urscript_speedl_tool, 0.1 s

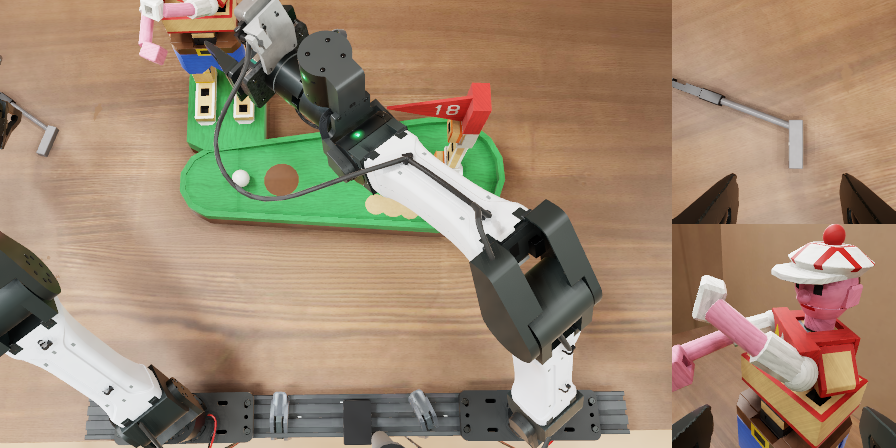R -136 624 441, -73 8 67, 67 -8 74, 70. L -503 759 397, 4 85 53, 96 10 -24, 50. Camera 907, -1 96 28, 100 1 0

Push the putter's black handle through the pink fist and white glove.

speedl(in_tool([0.000, 0.000, 0.000, 0.00, 0.00, 0.00]), a=5) # right
rq_move(74) # right
speedl(in_tool([-0.048, 0.008, 0.091, -0.08, -0.10, -0.08]), a=5) # left
rq_move(130) # left
